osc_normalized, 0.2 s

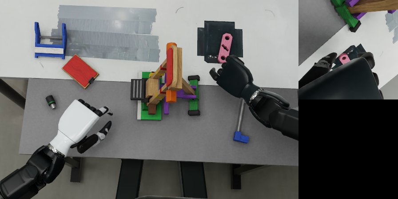R 497 -171 95, 44 21 -88, 51 75 43, 40, tips -10 64 197, -4 120 196, -15 81 136, -37 91 130, -58 103 126. L 352 140 118, 21 -82 -53, 80 -17 57, 17, tips 19 64 195, 27 135 187, 33 95 136, 54 101 128, 77 112 122. Camera 129 26 1140, 26 1 -96, 3 -100 0

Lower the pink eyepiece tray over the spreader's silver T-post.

[0.077, -0.054, -0.117, -0.347, -0.292, 0.092, -0.01, 0.000, 0.000, 0.000, 0.000, 0.000, 0.000, 0.000, 0.000, 0.000, 0.000, 0.000, 0.000, 0.000, 0.000, 0.000, 0.025, 0.196, 0.025, -0.246, 0.129, 0.160, 0.51, 0.000, 0.000, 0.000, 0.000, 0.000, 0.000, 0.000, 0.000, 0.000, 0.000, 0.000, 0.000, 0.000, 0.000, 0.000]
